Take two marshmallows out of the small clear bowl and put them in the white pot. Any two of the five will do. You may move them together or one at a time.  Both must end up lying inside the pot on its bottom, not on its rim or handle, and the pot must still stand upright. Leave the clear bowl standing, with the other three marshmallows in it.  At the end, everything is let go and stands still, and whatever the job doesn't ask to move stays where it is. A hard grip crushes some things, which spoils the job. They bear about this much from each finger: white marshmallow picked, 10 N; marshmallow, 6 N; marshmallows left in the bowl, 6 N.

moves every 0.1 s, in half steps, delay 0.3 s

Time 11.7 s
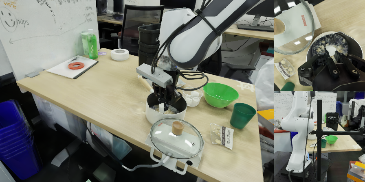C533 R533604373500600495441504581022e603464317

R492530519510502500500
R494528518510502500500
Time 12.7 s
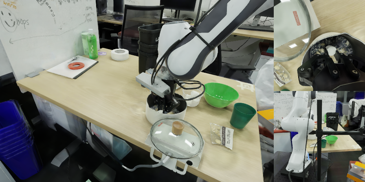C533 R533612373500600495441504581034e600468320

R494510515510502500500
R496510511509502498500
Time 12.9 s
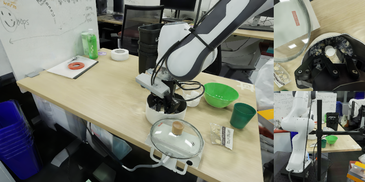C533 R533612373500600495441504581043e600469320

R498508507
R498506504
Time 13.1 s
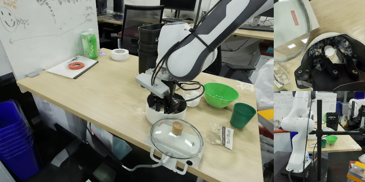C533 R533612374500600497441502581043e600469320

hold
hold
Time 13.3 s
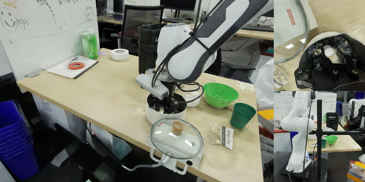C533 R532613375500600499442501581043e599469320

hold
hold
